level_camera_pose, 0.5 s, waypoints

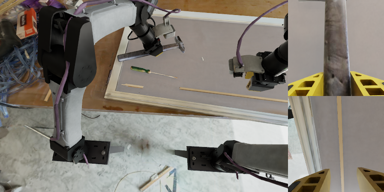R 334 418 206, -1 100 -1, 15 1 99, 32. L 40 495 410, 46 89 8, 29 -7 -95, 28. Camera 545, -4 93 35, 100 4 0
R584605301499600499515501599032 L510624352546589508529493405028

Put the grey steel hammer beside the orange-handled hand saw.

L493615357543585530558499419000
